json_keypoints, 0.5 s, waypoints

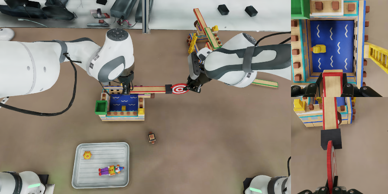R 451 -195 146, -2 44 -90, 100 -1 -2, 6. L 437 86 140, -1 -2 -100, 100 2 -1, 32. Camera 11 -1 904, 45 0 -89, 2 -100 1
{"right": {"points": [453.4, -248.3, 253.1, 438.5, -195.0, 145.9, 464.1, -195.3, 145.2]}, "left": {"points": [438.3, 88.1, 259.9, 463.4, 86.5, 139.7, 411.4, 85.3, 140.1]}}

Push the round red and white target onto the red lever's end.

{"right": {"points": [453.6, -251.6, 253.0, 441.0, -197.2, 146.3, 460.9, -197.3, 145.7]}, "left": {"points": [438.5, 95.0, 257.8, 447.1, 94.6, 137.7, 427.0, 94.1, 138.0]}}
